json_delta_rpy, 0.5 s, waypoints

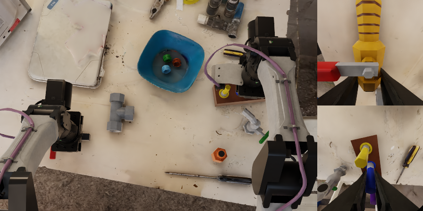R 453 -167 73, -1 0 -100, 100 9 -1, 16. L 251 263 21, 0 -2 -100, 99 14 0, 40. Camera 142 12 990, 23 4 -97, 17 -99 0

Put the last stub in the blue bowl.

{"right": {"position": {"x": -0.3, "y": 0.0, "z": 6.8}, "rotation": {"roll": 0.0, "pitch": 0.1, "yaw": 0.0}, "grip": 0.34}, "left": {"position": {"x": 9.9, "y": -8.8, "z": 50.6}, "rotation": {"roll": -0.7, "pitch": -4.2, "yaw": -1.1}, "grip": 0.00}}
